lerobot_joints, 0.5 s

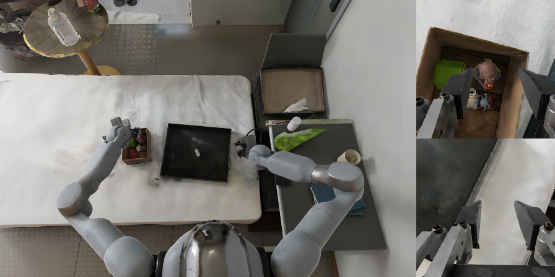R joints 19 43 -87 94 108 -22 29, 551 -190 154, 44 13 -89, 33 -94 3, 37. L joints -1 -42 51 -61 -113 31 -26, 673 397 152, 49 -3 -87, 28 -94 19, 51. Camera 41 17 1451, 41 -2 -91, -3 -100 1
{"right_j1.pos": 19.2, "right_j2.pos": 42.8, "right_j3.pos": -87.1, "right_j4.pos": 94.0, "right_j5.pos": 108.3, "right_j6.pos": -22.0, "right_j7.pos": 29.2, "right_grip.pos": 37, "left_j1.pos": -0.7, "left_j2.pos": -42.3, "left_j3.pos": 51.5, "left_j4.pos": -60.5, "left_j5.pos": -112.7, "left_j6.pos": 31.3, "left_j7.pos": -26.2, "left_grip.pos": 52}

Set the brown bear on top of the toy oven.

{"done": true}
